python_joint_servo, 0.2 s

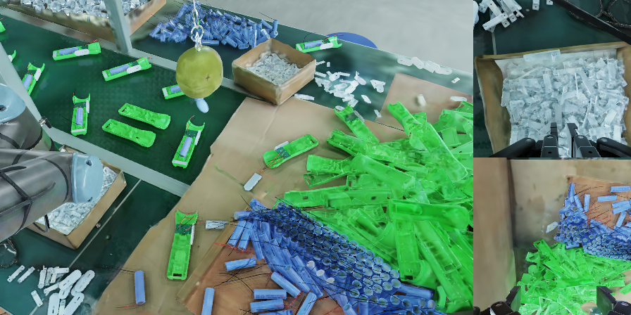R joints 46 -128 110 -94 -71 -42, 369 -288 417, 48 -2 -88, -2 100 -3, 87. L joints 112 -82 121 -139 -87 25, 415 557 84, 14 11 -98, 4 99 12, 15. Camera 160 -10 773, 57 28 -77, 45 -89 0
right.servo_j([0.796, -2.230, 1.918, -1.647, -1.244, -0.735])
right.gripper.move(0.087)
left.servo_j([1.954, -1.430, 2.114, -2.426, -1.519, 0.435])
left.gripper.move(0.015)

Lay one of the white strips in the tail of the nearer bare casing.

left.servo_j([1.954, -1.401, 2.125, -2.462, -1.520, 0.435])
